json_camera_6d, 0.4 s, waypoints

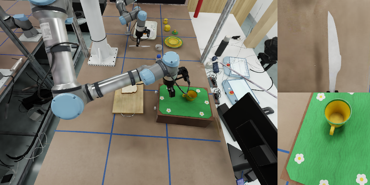R 195 -14 915, 17 46 87, 19 85 -49, 87. L -14 -487 1455, -15 56 82, -4 82 -57, 11. Camera 1003, 0 -57 -82
{"right": {"position": [0.195, -0.014, 0.915], "rotation": [0.967, -0.248, -0.052, 0.192, 0.850, -0.490], "gripper": 0.087}, "left": {"position": [-0.014, -0.487, 1.455], "rotation": [0.989, 0.112, 0.101, -0.035, 0.824, -0.566], "gripper": 0.011}}

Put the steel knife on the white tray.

{"right": {"position": [0.195, -0.014, 0.915], "rotation": [0.967, -0.248, -0.052, 0.192, 0.850, -0.490], "gripper": 0.087}, "left": {"position": [0.017, -0.627, 1.550], "rotation": [0.987, 0.133, 0.086, -0.061, 0.823, -0.565], "gripper": 0.000}}
